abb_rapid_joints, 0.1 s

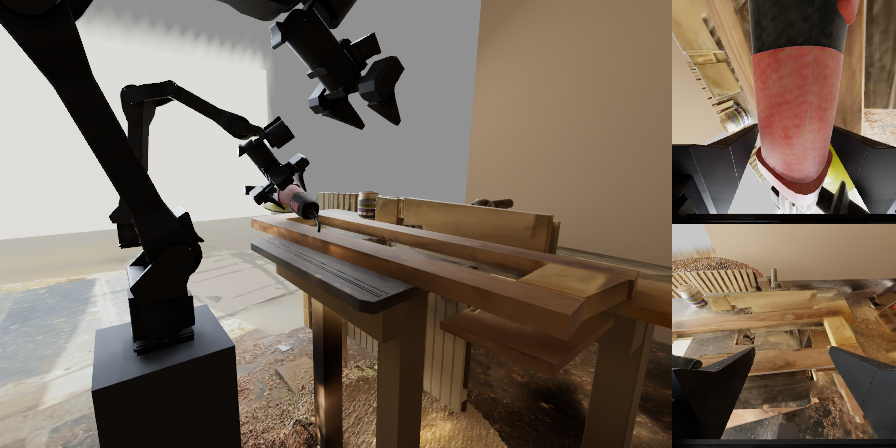R joints 0 69 74 -44 0 0, 349 -283 286, 78 0 -62, -1 -100 -1, 86. L joints -29 97 68 -26 -23 80, 407 135 117, 65 8 -76, -75 23 -62, 74. Camera -35 -710 216, 57 80 -19, 82 -58 0
T_ROB_R: MoveAbsJ [-0.3,68.6,74.2,-44.1,0.0,0.4], vmax, fine, tool0;
T_ROB_R: g_MoveTo 86.0;
T_ROB_L: MoveAbsJ [-28.7,97.2,68.3,-26.1,-22.7,80.3], vmax, fine, tool0;
T_ROB_L: g_MoveTo 74.0;

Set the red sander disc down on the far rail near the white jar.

T_ROB_L: MoveAbsJ [-28.6,96.5,69.2,-25.9,-22.8,80.3], vmax, fine, tool0;
T_ROB_L: g_MoveTo 33.9;
